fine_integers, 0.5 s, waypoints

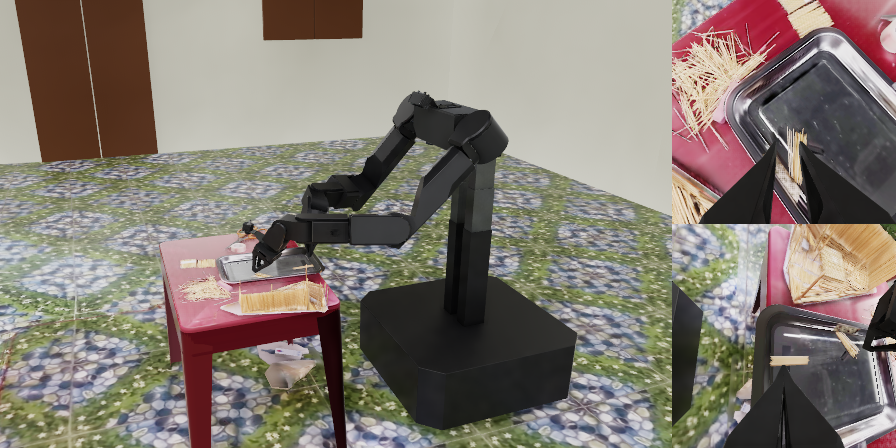R 456 -13 40, 31 59 -75, 93 -1 37, 0. L 633 32 39, 42 -34 -84, -64 -77 -1, 26. Camera 963 1701 792, -31 -89 -34, -94 33 0
45552,-1289,4024,-18575,-20794,-10224,0,63331,3242,3907,26748,-9795,8005,2590

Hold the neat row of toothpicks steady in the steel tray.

45754,-1080,3923,-18488,-20973,-10106,0,63305,2568,3540,26759,-9822,7899,2650
